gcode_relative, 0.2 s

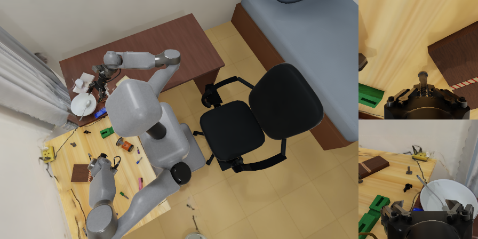R 294 -456 152, 76 29 -58, 36 -93 1, 88. L 412 -113 29, 28 -42 -86, 82 57 -1, 13. Camera -7 210 1188, -13 -28 -95, -90 43 0

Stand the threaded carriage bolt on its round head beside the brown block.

T2 G91 G1 X1.3 Y0.4 Z-9.6 A0.5 B-0.3 C-0.6 S0.0
